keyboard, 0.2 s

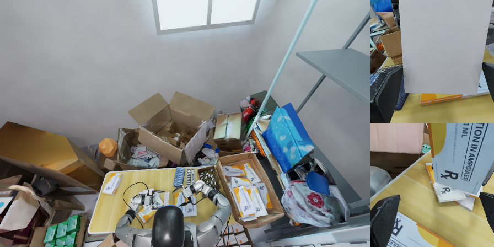R -83 985 256, -88 31 -38, -46 -27 85, 81. L -169 1002 257, 100 3 6, 5 26 -96, 75. Camera 1125, -2 74 67, 100 3 0

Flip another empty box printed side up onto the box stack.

R> r4 k2 e2 j2 L> d5 r1 s2 k1 q1 l3 x10
